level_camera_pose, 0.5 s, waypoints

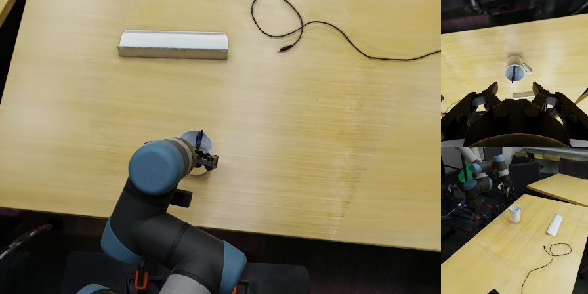R -75 913 254, 8 94 34, -98 0 21, 82. Camera 1150, 0 96 28, 100 0 0
R481728313508594534402500521082

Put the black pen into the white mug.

R481728313508594534402500521085
